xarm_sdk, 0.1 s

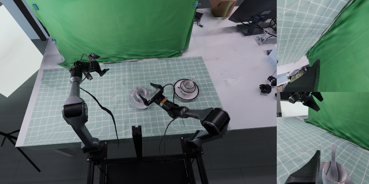R 301 -34 191, 75 65 -14, 66 -73 15, 98. L 494 240 239, 65 -46 -61, 75 53 39, 98. Camera -194 25 1022, 51 -1 -86, -6 -100 -2
right.set_servo_cartesian([300.5, -33.6, 190.6, 134.1, -78.1, 87.3])
right.set_gripper_position(843)
left.set_servo_cartesian([494.3, 239.9, 239.4, 147.2, 43.2, 101.5])
left.set_gripper_position(843)

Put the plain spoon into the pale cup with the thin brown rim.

finish()
